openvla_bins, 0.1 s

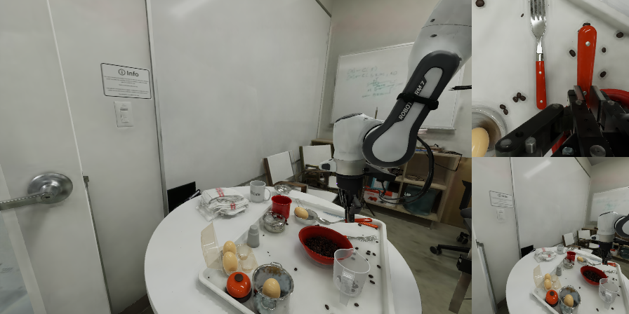R 386 206 644, 14 96 23, -13 24 -96, 13. Camera 480, 2 -97 -25

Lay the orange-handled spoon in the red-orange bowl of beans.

123 130 124 128 129 126 0
